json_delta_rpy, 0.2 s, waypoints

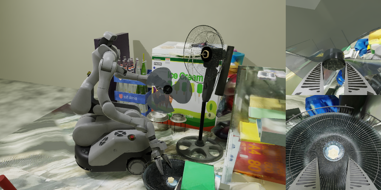R 395 -393 170, 39 -41 -82, -73 -68 0, 88. L 439 16 646, 25 -97 -4, -85 -20 -48, 68. Base. Head -18 31. Camera 151 -1920 1312, 4 94 -34, 100 -5 0

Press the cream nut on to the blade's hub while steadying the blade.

{"right": {"position": {"x": 4.0, "y": -6.4, "z": -0.7}, "rotation": {"roll": -0.4, "pitch": -0.4, "yaw": -0.1}, "grip": 0.75}, "left": {"position": {"x": -0.1, "y": 0.0, "z": -0.1}, "rotation": {"roll": 0.1, "pitch": 0.0, "yaw": 0.0}, "grip": 0.48}}
